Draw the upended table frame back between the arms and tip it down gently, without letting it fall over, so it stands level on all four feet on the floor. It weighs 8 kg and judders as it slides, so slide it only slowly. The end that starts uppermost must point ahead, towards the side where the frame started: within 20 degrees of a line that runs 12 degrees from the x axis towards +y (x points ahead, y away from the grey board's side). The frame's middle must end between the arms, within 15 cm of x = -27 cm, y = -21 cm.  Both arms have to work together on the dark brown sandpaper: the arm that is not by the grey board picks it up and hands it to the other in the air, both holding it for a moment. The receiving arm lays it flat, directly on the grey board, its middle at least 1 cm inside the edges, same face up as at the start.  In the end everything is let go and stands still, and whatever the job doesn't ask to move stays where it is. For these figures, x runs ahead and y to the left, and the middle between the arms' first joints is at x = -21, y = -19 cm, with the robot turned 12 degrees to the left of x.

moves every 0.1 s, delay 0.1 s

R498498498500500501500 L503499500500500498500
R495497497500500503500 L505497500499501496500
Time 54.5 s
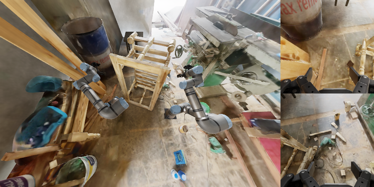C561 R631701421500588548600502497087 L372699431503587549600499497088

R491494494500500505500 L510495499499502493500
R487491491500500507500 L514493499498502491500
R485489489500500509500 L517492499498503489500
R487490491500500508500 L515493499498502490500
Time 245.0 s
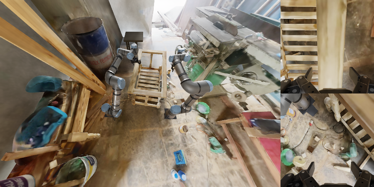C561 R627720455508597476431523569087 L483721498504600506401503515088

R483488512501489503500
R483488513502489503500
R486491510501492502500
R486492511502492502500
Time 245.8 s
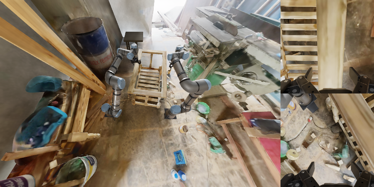C561 R620715461507598480420518557087 L483721498504600506401503515088

R482494516502489503500
R481494516502489503500
R481495517502490503500
R481496517503490503500
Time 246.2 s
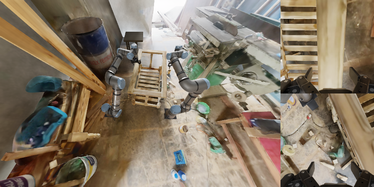C561 R616713464506598483415514550087 L483721498504600506401503515088

R481497517503490503500
R481498517503489503500
R481498517503489502500
R485499514502491502500
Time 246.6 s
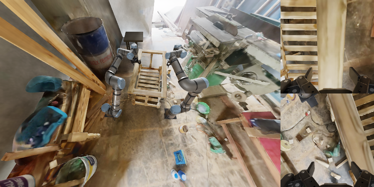C561 R611712468505599486411511543087 L483721498504600506401503515088

R484500514502492502500
R484501514502492502500
R483502515503491502500
R482503516503491502500
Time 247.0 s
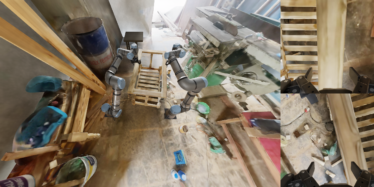C561 R607711471505599488407509537087 L483721498504600506401503515088

R481503517503490502500
R482503516503491502500
R483503515502491502500
R485504514502492502500
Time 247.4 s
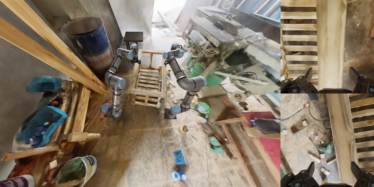C561 R603712475504599491405507531087 L483721498504600506401503515088

R486505512502493501500
R487506511502494501500
R488507510502494501500
R490507509502495501500
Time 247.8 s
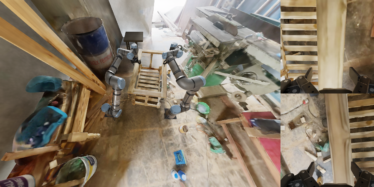C561 R600712478503600493403505524087 L483721498504600506401503515088

R491507508501495501500
R492507508501496501500
R493507507501496500500
R493506506501497500500
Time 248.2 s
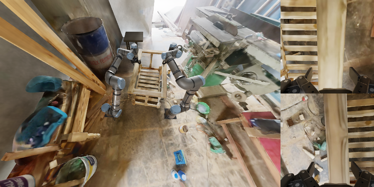C561 R597713480502600495402503520087 L483721498504600506401503515088

R494506506501497500500
R495506505
R495505505500497500500
R496505504
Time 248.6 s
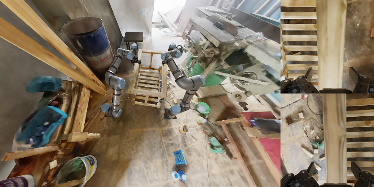C561 R596714481502600496402503518087 L483721498504600506401503515088

R497505503
R497505503
R498505503
R498505502
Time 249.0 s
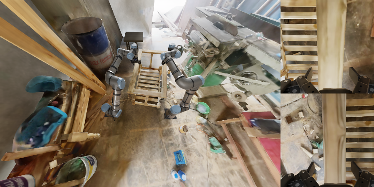C561 R595715482502600496401503517087 L483721498504600506401503515088

R498506502500499500500
R499506502
R499507502
R499507501
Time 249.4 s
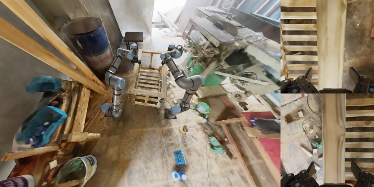C561 R595716482502600496401503516087 L483721498504600506401503515088

R499507501500499500500
R498507501
R498506501
R499505501
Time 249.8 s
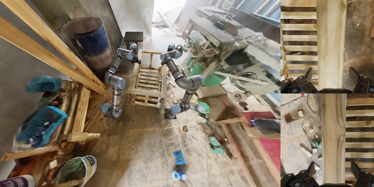C561 R594717482502600496401503516087 L483721498504600506401503515088

R499503501
R500503501
R500502501
R500502501
R500502500
R500502500
R500502500
R500502500
R500502500
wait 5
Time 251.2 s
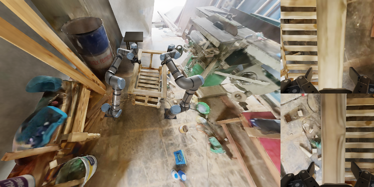C561 R594718482502600496401503515087 L483721498504600506401503515088

R500503500 L500502500
R499505500 L499504500
R499510500 L499509500
R498513499 L499513500
R498515499 L499514500
R498515499 L499515501
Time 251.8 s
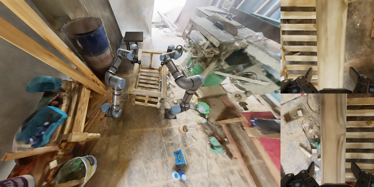C561 R594720483502600496401503515087 L483723498504600505401503515088

R499514499 L499514501
R499513499 L499513501
R499512499 L499512501
R499511498 L499511501
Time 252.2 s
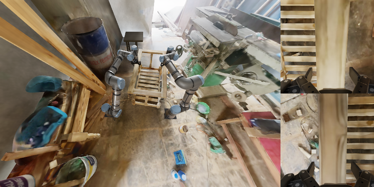C561 R593724482502600496401503515087 L483726498504600505401503515088

R499510498 L499510501
R500507499 L499508500
R500506499 L499507500
R500506499 L499507500
